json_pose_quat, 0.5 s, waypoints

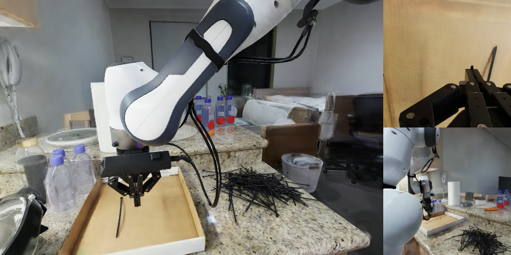R 496 353 97, 15 0 -99, 15 99 2, 4. Camera 14 425 408, 87 -43 -24, -45 -89 -2
{"arm": {"position": [0.496, 0.353, 0.097], "rotation": [0.075, 0.078, 0.994, 0.004], "gripper": 0.004}}

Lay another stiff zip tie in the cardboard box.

{"arm": {"position": [0.503, 0.382, 0.021], "rotation": [0.063, 0.090, 0.994, -0.006], "gripper": 0.000}}
